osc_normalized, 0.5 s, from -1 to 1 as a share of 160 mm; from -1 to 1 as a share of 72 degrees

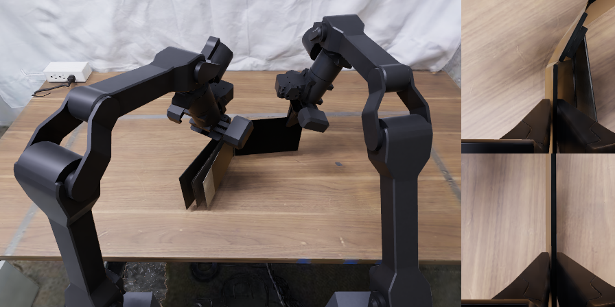R 427 -122 131, -1 37 -93, 100 9 2, 2. L 373 58 137, 32 -16 -93, -50 -86 -3, 2. Camera -149 17 628, 69 1 -73, 0 -100 -1

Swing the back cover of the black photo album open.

[0.170, -0.090, -0.009, 0.004, 0.011, -0.154, 1.00, 0.440, -0.018, -0.008, -0.023, -0.041, -0.308, 1.00]
